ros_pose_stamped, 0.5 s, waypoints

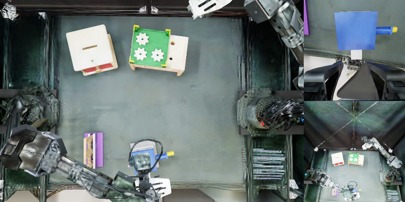R 288 -153 301, 8 15 -98, -54 83 9, 0. L -240 8 158, -1 0 -100, 15 -99 -1, 45. Camera -2 2 884, 6 -2 -100, 0 -100 2
right_pose: {position: {x: 0.2880, y: -0.1529, z: 0.3012}, orientation: {x: -0.281, y: 0.956, z: 0.063, w: 0.061}}
right_gripper: {position: 0.0000}
left_pose: {position: {x: -0.2404, y: 0.0077, z: 0.1581}, orientation: {x: -0.997, y: -0.074, z: 0.004, w: 0.003}}
left_gripper: {position: 0.0448}

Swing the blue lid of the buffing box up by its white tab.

right_pose: {position: {x: 0.2880, y: -0.1527, z: 0.3012}, orientation: {x: -0.281, y: 0.956, z: 0.063, w: 0.061}}
left_pose: {position: {x: -0.2370, y: 0.0045, z: 0.1269}, orientation: {x: -0.997, y: -0.081, z: 0.007, w: -0.003}}
left_gripper: {position: 0.0453}
